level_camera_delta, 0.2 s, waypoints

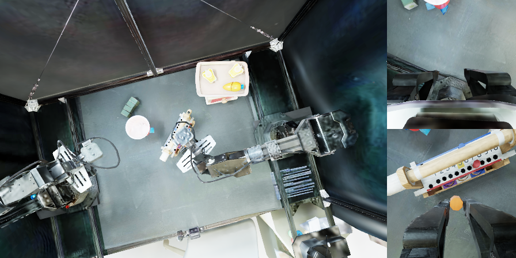R -23 811 10, -38 87 31, 75 10 65, 12. L -359 749 -57, 8 99 7, 61 0 -79, 39. Camera 1002, 0 100 9, 100 0 0

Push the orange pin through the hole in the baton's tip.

R508491543500538504488 L500500500500500500501
